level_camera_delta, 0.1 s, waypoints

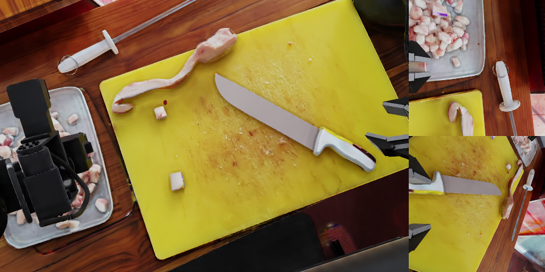R 298 710 165, -59 72 36, 52 0 85, 55. L -231 754 141, -10 91 41, 97 -1 25, 14. Camera 836, 0 98 20, 100 0 0

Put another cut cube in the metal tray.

R501500500501500500501 L465515490499499501499
